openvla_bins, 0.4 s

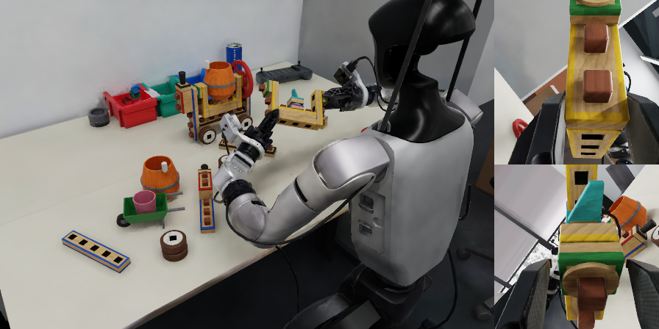R 186 -160 1015, -94 12 -33, -27 34 90, 44. L 59 -111 956, 49 -75 43, 29 -33 -90, 31. Camera 625, 0 -82 -57

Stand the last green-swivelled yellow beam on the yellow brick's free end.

119 130 125 128 128 128 141 128 128 128 128 128 128 0
